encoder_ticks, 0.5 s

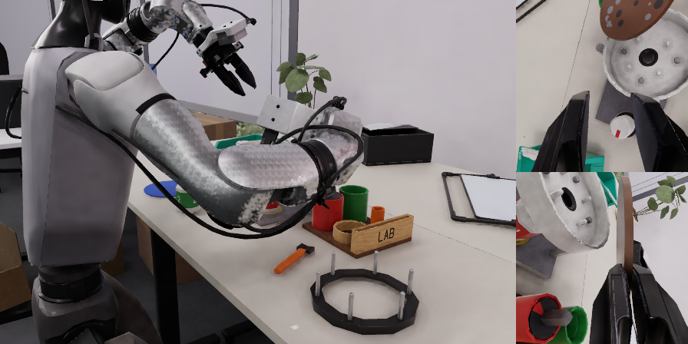R joints -36 -56 18 12 5 -44 45, 320 -84 178, 40 89 -24, 43 5 90, 5. L joints -96 75 -47 -24 -57 70 -40, 303 87 241, 48 -42 -77, -87 -31 -37, 28. Camera -116 -660 327, 49 82 -29, 86 -51 0
1638,1415,2248,2181,2107,1544,2561,5,956,2904,1516,1780,1397,2842,1594,28

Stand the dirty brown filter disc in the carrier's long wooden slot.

1844,1356,2158,1956,2202,1818,2413,0,952,2898,1512,1789,1410,2846,1591,29
